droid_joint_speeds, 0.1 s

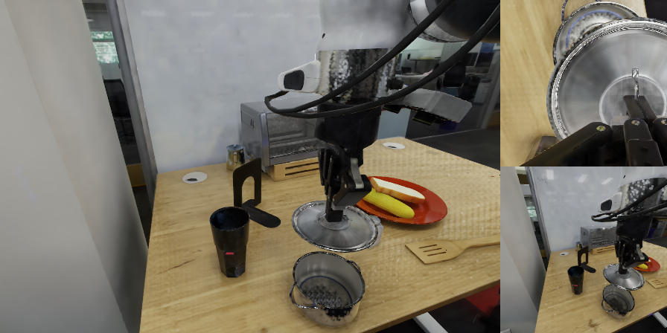R joints 26 -6 1 -131 0 125 -21, 444 231 198, -1 0 -100, -73 68 1, 3. Camera 311 525 414, 66 -62 -42, -70 -72 -3

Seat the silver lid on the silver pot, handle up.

[0.00, 0.00, 0.00, 0.00, 0.00, 0.00, 0.00, 1.00]
